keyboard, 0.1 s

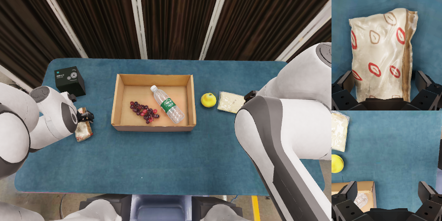R 256 536 163, 0 100 -1, -4 -1 -100, 85. L -396 842 250, 0 100 -1, 92 0 39, 85. Camera 855, 1 93 36, 100 -1 0

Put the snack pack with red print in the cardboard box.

L> x9
